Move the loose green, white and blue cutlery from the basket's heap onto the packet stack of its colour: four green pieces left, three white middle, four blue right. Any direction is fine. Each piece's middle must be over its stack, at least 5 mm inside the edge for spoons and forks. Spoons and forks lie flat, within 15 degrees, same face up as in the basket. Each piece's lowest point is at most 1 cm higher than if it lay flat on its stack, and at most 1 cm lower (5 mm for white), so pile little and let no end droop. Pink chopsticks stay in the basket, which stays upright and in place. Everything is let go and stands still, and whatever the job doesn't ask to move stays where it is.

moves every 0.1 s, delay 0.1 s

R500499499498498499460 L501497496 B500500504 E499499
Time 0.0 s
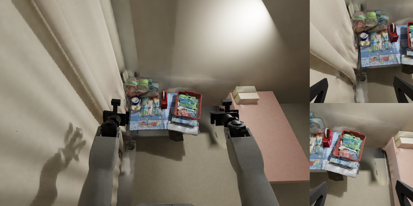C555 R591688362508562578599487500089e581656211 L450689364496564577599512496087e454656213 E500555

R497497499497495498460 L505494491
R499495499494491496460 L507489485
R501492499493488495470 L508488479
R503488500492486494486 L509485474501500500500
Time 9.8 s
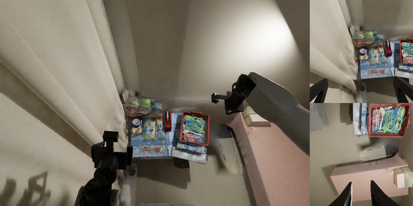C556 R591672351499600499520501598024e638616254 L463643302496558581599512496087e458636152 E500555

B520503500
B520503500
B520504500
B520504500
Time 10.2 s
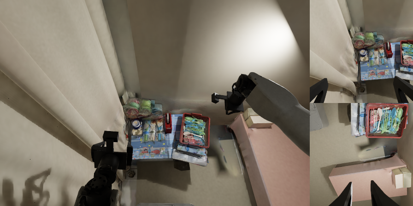C556 R585672354499600499520501598024e632616257 L457643303496558581599512497087e453636154 E500555

B520504500
B520504500
B520504500
B520504500
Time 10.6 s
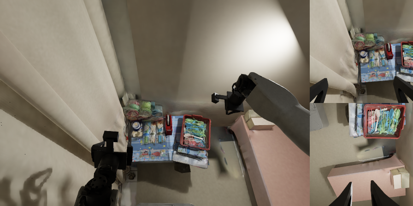C556 R592671351499600499520501598024e639615254 L464642300496558581599512496087e460635151 E500555

B520504500
B520504500
B520504500
B520503500
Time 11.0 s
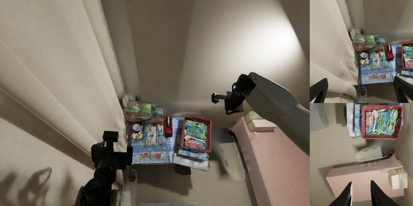C556 R584671347499600499521501598024e632615250 L456642298496558581599512496087e451635148 E500555

B520503500
B520503500
B520504500
B520504500
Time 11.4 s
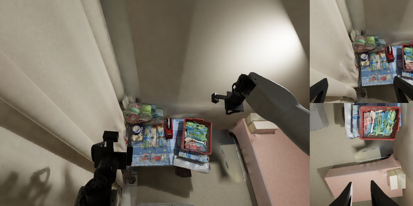C556 R589671352499600499521501598024e635615254 L460642303496558581599512496087e455635153 E500555

B520504500
B520504500
B520504500
B520504500
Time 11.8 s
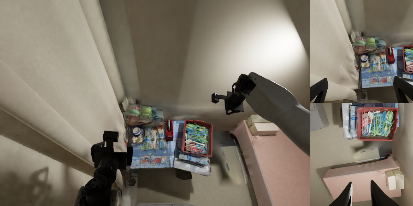C556 R588673355499600499520501598024e636617258 L460644304495558581599512497087e457637155 E500555

B520504500
B520504500
B520504500
B520503500
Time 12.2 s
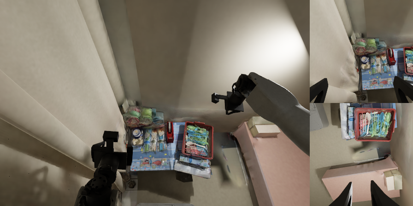C556 R589672351499600499521501598024e636616253 L460643302496558581599512496087e455636152 E500555

B520503500
B520503500
B520504500
B520504500
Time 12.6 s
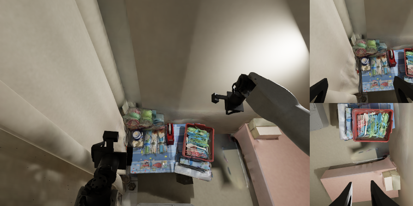C556 R587672350499600499520501598024e634616253 L459643300496558581599512496087e454636150 E500555

B520504500
B520504500
B520504500
B520504500
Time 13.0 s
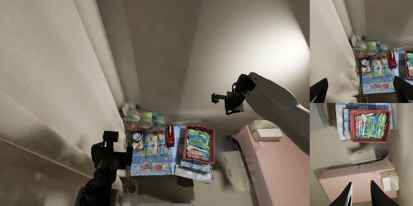C556 R591670350499600499520501598024e639614253 L463641299495558581599512497087e459634149 E500555

B520504500
B520504500
B520504500
B520503500
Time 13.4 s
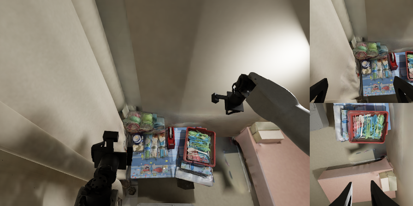C556 R590671351499600499521501598024e637615253 L461642302496558581599512496087e456635152 E500555

B520503500
B520503500
B520504500
B520504500
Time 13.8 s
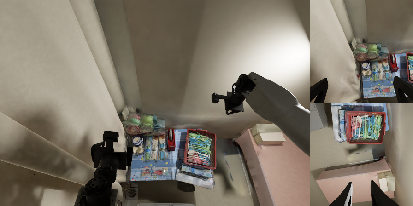C556 R592673353499600499521501598024e639617255 L463644303496558581599512496087e458637154 E500555

B520504500
B520504500
B520504500
B520504500
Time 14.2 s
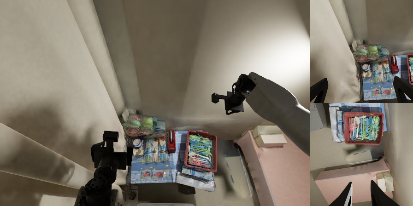C556 R591671351499600499520501598024e639615254 L463642301496558581599512496087e459635151 E500555

B520504500
B520504500
B520503500
B515503500
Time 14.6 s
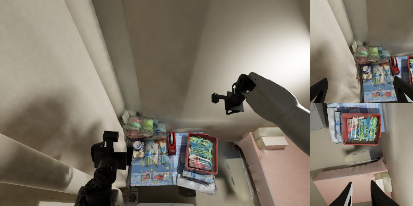C556 R590670354499600499520501598024e638615257 L462641304496558581599512496087e458634154 E500555

B510502500
B505502500
hold
hold
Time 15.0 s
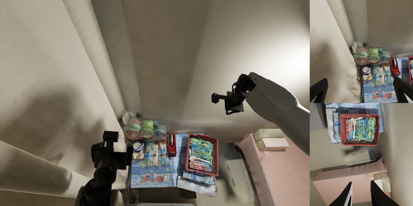C556 R588674349499600499521501598024e635618252 L459645300496558581599512496087e454638150 E500555

hold
R500507500e500507500 L500507500e501507500
R500514500e500514500 L500514501e501514500
R500520500e500520500 L499520500e500520500
R500522500e500522500 L499523500e500523500
R500523500e500523501 L500524500e500523500
R500524500e500523500 L500524500e500524500
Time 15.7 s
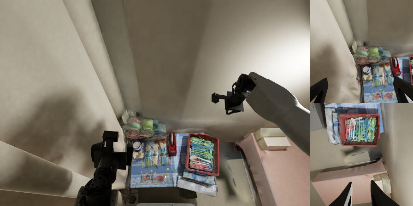C555 R588671353499600499520501598024e636615256 L460642302495558581599512497087e456635153 E500555

R500524500e500523500 L499524500e500523500
R500523500e500523500 L499524500e500523500
R500523500e500523500 L499524500e500523500
R500523500e500523500 L500524500e500523500
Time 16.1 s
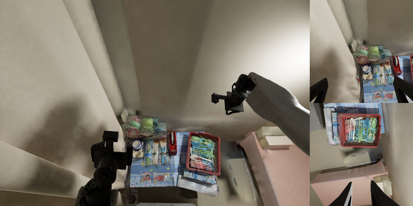C556 R594673354499600499520501598024e642617258 L466644304495558581599512497087e463637154 E500555

R500523500e500523500 L500524500e500524500
R500523500e500523500 L500523500e500524500
R500523500e500523500 L500523500e500524500
R501523500e500523500 L499524500e500523500
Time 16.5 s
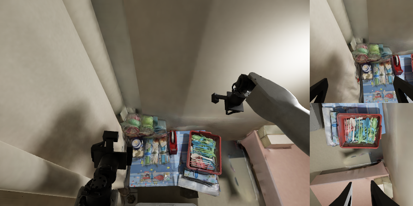C556 R588674352499600499520501598024e635618255 L459644303496558581599512496087e455637153 E500555

R501523500e500523500 L500524500e500523500
R500523500e500523500 L500523500e500523500
R500524500e500523501 L499523500e500523500
R500524500e500523500 L499523500e500523500
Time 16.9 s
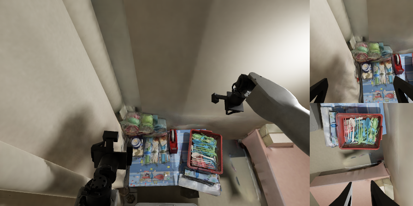C556 R591673352499600499520501598024e638617255 L462643302496558581599512496087e458636153 E500555

R501523500e500523500 L500524500e500523500
R500523500e500523500 L500524500e500523500
R500523500e500523500 L499523500e500524500
R500524500e500523500 L500523500e500524500
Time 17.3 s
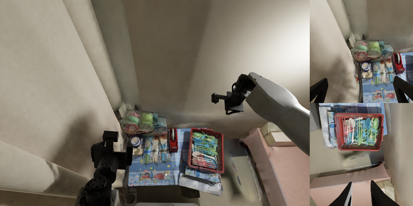C556 R588672349499600499520501598024e636616252 L460643299496558581599512497087e456636150 E500555

R501523500e500523500 L500523500e500523500
R501523500e500523500 L500524500e500523500
R501524500e500523500 L500524500e500523500
R500524500e500523500 L500523500e500523500
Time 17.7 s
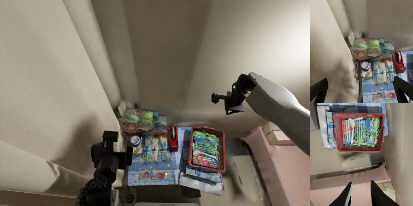C555 R589670351499600499520501598024e637614255 L461641301495558581599512497087e458634152 E500555

R500523499e500523500 L500523500e500523500
R500523500e500523500 L499523500e500523500
R501524500e500524500 L500523500e500524500
R501524500e500524500 L500523500e500524500
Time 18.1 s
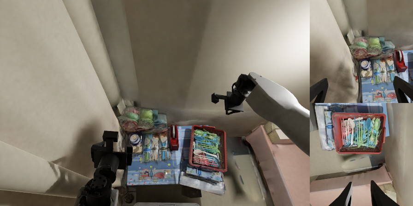C555 R589672353499600499520501598024e637616256 L461642303495558581599512497087e458635153 E500555

R500524499e500524500 L499524500e500523500
R500524499e500523500 L500524500e500523500
R500524499e500523500 L500524500e500523500
R500523500e500523500 L500524500e500523500
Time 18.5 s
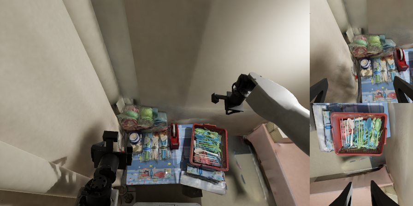C556 R590670353499600499520501598024e638615256 L462641303495558581599512497087e459634153 E500555

R501523500e500523500 L500524500e500523500
R501524500e500523500 L500523499e500523500
R500524500e500524500 L500523500e500523500
R500524499e500524500 L500523500e500523500
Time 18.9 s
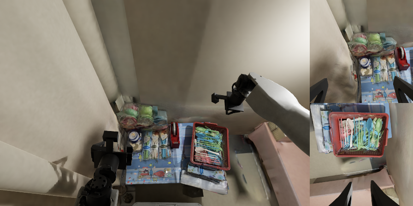C555 R589669353499600499519501598024e638613256 L462640302495558581599512497087e459633152 E500555

R500524499e500523500 L500523500e500523500
R500524499e500523500 L500523500e500523500
R501523500e500523500 L500524500e500523500
R501523500e500523500 L500523500e500524500
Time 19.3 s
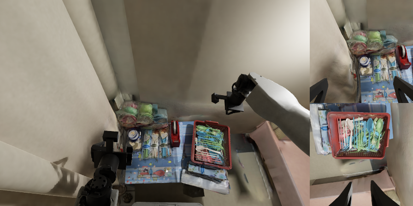C556 R589673349499600499520501598024e637617252 L461644299495558581599512497087e458637149 E500555

R500524500e500524500 L500523500e500524500
R500524500e500524500 L500523500e500523500
R501524499e500523500 L499523500e500523500
R500524499e500523500 L500523500e500523500
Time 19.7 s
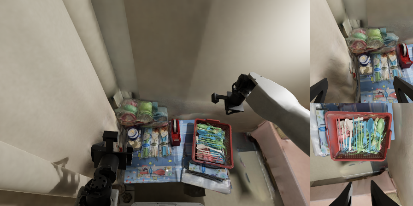C556 R590672351499600499520501598024e638617254 L462643301496558581599512497087e458636151 E500555

R500524499e500523500 L500523500e500523500
R501524500e500523500 L499524500e500523500
R501524500e500523500 L499523500e500523500
R500524500e500524500 L499523500e500523500
